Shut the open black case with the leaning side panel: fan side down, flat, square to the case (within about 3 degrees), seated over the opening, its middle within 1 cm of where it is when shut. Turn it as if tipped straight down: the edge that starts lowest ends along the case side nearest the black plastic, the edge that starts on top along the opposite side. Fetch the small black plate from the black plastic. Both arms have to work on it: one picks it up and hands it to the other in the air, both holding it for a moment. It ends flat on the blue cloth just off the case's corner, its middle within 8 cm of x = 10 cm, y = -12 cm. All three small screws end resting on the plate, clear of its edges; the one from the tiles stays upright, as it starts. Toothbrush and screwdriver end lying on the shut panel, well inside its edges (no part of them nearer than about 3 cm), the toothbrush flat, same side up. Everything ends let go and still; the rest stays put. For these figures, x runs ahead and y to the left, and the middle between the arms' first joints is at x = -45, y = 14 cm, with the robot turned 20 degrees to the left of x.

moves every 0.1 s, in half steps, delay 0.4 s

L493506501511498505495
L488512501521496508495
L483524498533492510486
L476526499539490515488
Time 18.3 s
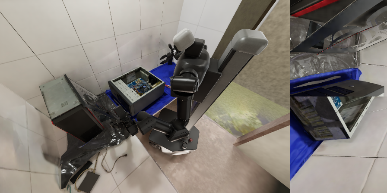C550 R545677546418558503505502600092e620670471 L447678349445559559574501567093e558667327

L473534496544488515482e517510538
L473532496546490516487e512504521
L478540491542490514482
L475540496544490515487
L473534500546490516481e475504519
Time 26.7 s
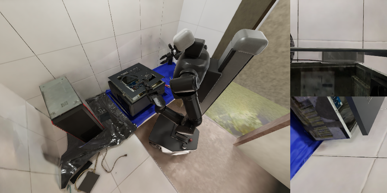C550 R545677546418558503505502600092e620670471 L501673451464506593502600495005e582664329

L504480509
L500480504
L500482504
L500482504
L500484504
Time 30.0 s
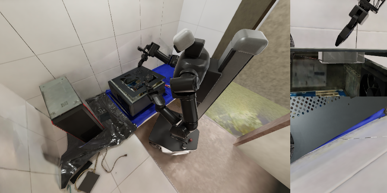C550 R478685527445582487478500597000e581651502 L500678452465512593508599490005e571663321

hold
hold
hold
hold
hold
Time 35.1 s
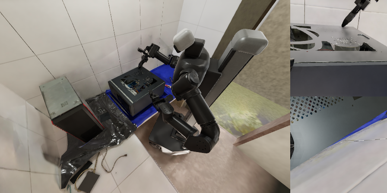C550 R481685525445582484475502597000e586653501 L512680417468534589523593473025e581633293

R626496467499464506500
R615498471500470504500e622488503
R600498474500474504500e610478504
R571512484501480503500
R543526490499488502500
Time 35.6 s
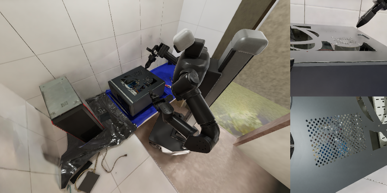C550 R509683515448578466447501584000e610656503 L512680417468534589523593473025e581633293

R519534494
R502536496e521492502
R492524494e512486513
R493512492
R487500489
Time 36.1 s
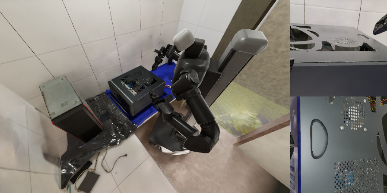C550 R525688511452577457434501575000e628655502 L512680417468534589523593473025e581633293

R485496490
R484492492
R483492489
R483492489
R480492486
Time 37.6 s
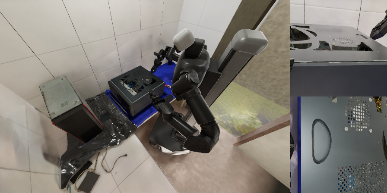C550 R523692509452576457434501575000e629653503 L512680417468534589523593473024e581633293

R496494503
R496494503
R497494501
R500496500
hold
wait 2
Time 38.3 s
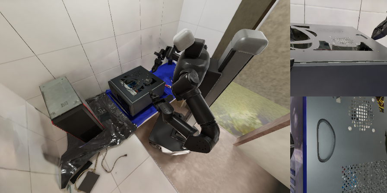C550 R523692509452576457434501575000e630653503 L512680417468534589523593473024e581633293

hold
R517502506
R536504513
R561520513501514498514
R576530505500528496507
R582546483499546493509
R579550472499558493500
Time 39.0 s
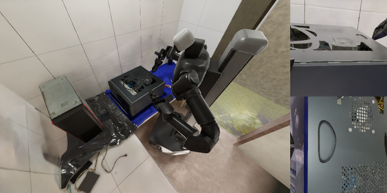C550 R526691511452576457434500575000e634653499 L512680417468534589523593473024e581633293

R579552459497560492510
R578552461499562493508
R577552458499562493513
R579552454496562494510
R577552458496562494513
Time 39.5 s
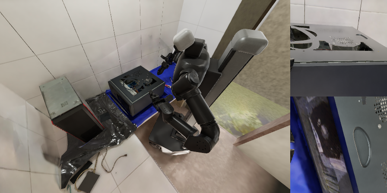C550 R545702509442579481471502596011e649655476 L512680417468534589523593473024e581633293

R578554456495562493509e532444382
R572550458496558494512e558424442
R580548462498556490508
R573544465497550492509e549430473
R562538471497540492506e535444484
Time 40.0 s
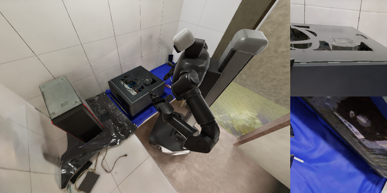C550 R563714501444582514527502596029e658650440 L512680417468534589523593473024e581633293

R539526479496518494500
R513510488
R502504496
R501504498
hold
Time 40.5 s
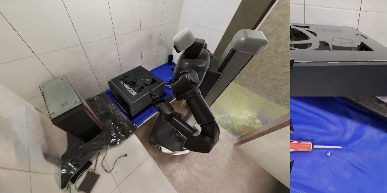C550 R576723495457584532559500581040e667637433 L512680417468534589523593473024e581633293

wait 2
R496516504
R488530510500502500500
R481538515
R478542518500504500500e493532546
R481534515e501522552
R487524512
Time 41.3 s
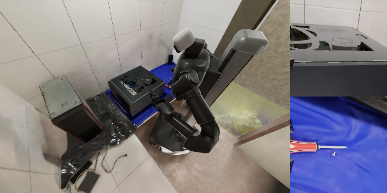C550 R576726495457585531560500580041e667638434 L512680417468534589523593473024e581633293

R489518508
R489516508e504506536
R492510507502500501460e511498541
R498506504500498500460
R501502498500500500470
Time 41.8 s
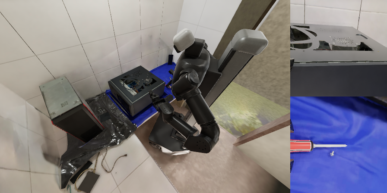C550 R572734498458585532561500579041e666643442 L512680417468534589523593473024e581633293

R501502498500500500477e504498511
R500502500500500500476e504498511
R503502499500500500476
hold
R503482499
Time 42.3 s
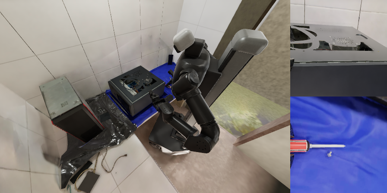C550 R571735499458585532561500579025e667644447 L512680417468534589523593473024e581633293

R502462501
R487438512502488501490e519482547
R479428521502476501490e521480578
R468418538504456502490
R458412544504444502490
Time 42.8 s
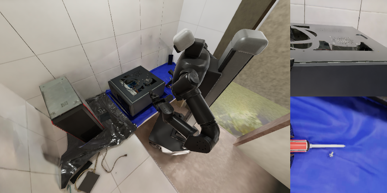C550 R572733499458585532561500579025e668642451 L512680417468534589523593473024e581633293

R454404555506440501490
R451402554505440503490
R451402554505438503490
R454408551505438503490
R456410552505440503490e463424605
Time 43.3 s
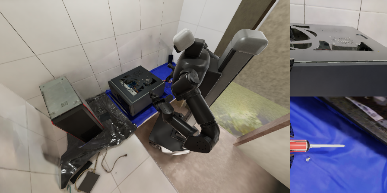C550 R565714504450586511525502597025e670634475 L512680417468534589523593473024e581633293

R461412547504440500490
R450412542504440500490
R442414536504440502490
R418444499502460501490
R401472466502482501490
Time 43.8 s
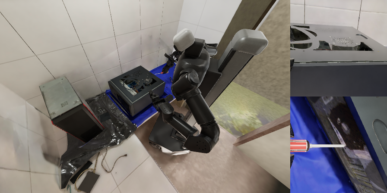C550 R554690514450585482469502595025e662617505 L512680417468534589523593473024e581633293

R395490434502490501490
R399498434
R403502431
R402502433
R401504430
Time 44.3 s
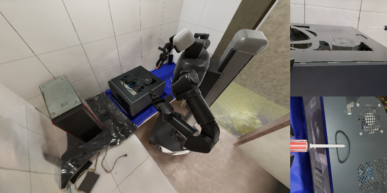C550 R533679512456585470444500583025e640602524 L512680417468534589523593473024e581633293

R402506428e359440501
R408502434e372456492
R417504443
R437508457
R456512467
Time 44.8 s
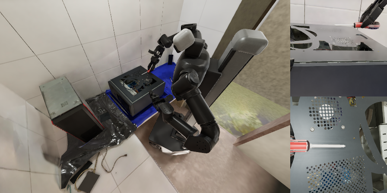C550 R507679494456585469443500582025e610587532 L512680417468534589523593473024e581633293

R478522482
R488524487
R496526494
R498526495
R498516495498498499518
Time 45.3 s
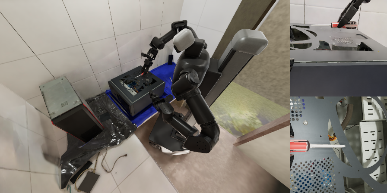C550 R493683485457585470442500582025e590583530 L512680417468534589523593473024e581633293

R498506495498498499518
R496500496499500502515
R496500494499500502507
R499500493
R499500493
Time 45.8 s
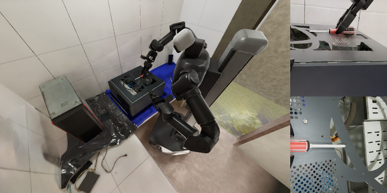C550 R494687485458585469442501581035e588585529 L512680417468534589523593473024e581633293

R500500496
hold
hold
hold
hold
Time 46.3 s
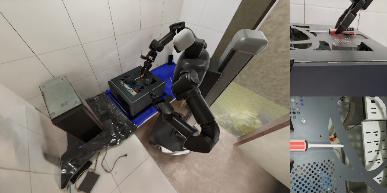C550 R493687485457585469442500581042e589584529 L512680417468534589523593473024e581633293

R503480504
R506458505
R528442516
R548436524
R589466538
R617492543
R637510544
R633504542
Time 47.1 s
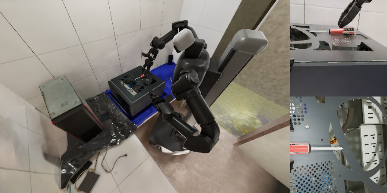C550 R500678487458585469442501581042e600585530 L512680417468534589523593473024e581633293

R631502541
R629502538
R622514539498494504500
R625532545499486502500
R622564547499468497500
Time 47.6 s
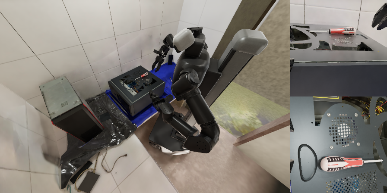C550 R534679499459586469441501581042e636598526 L512680417468534589523593473024e581633293

R610586548500454496500
R602600547501446494495e491500509
R597604547501442494495e465504534
R589600547499440497494
R591600550500440496500
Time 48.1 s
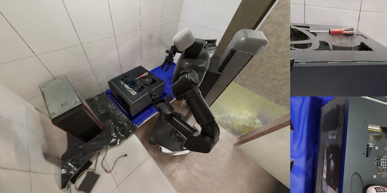C550 R562688509465584459422498562042e660613510 L512680417468534589523593473024e581633293

R588596548503444495500
R578580546504456493500
R562552533502470492500
R563544527503470490500
R562550520502470492500
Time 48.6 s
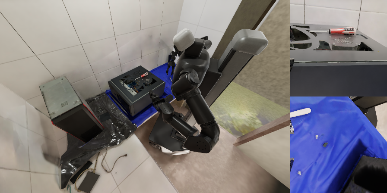C550 R583712518491584447401497511036e644609521 L512680417468534589523593473024e581633293

R536530513501482494500
R513512506500494496500
R500502504
R498500504
hold
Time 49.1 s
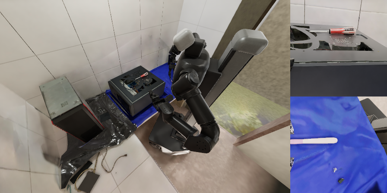C550 R595723524507585447401500487035e617602532 L512680417468534589523593473024e581633293

hold
R501516494
R501530485
R507540477500498500500
R506544474
R507536477501496498500
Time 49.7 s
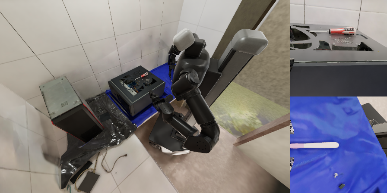C550 R594724524507585447401500487035e614604533 L512680417468534589523593473024e581633293

R506526483
R501518485
R502518487
R502512492498500499465
R502506496498500499465
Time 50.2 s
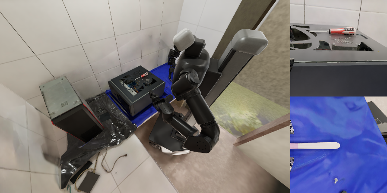C550 R596733519508585448401500486035e611607532 L512680417468534589523593473024e581633293

R500502500500500500475
R500500500500500500491
R501500498500500500491
R500500500500500500491
hold
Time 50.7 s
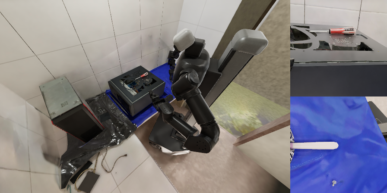C550 R596736517508585447401500486010e610608532 L512680417468534589523593473024e581633293

R500482500
R500462500
R478446504501510503491
R457436510501520503491
R426426514501536503491
R405420520500546504491
R393414518499550506491
R386410519498550508491
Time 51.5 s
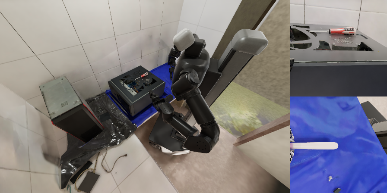C550 R593726518506585448400502492010e621605531 L512680417468534589523593473024e581633293

R375404518499552511491
R385404525501550507491
R394408521502548505491
R398410521500546504491
R397410518500546504491
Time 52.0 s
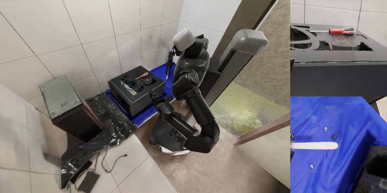C550 R570706524483585451407503537011e644609523 L512680417468534589523593473024e581633293

R396412520503546504491
R390428496503534504491
R386448477503522504491
R394478453501508498491
R401496444
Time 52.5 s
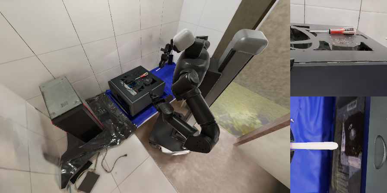C550 R544685531461585464434502575011e643607523 L512680417468534589523593473024e581633293

R404506445
R406510442
R403510440
R401508439
R400506441
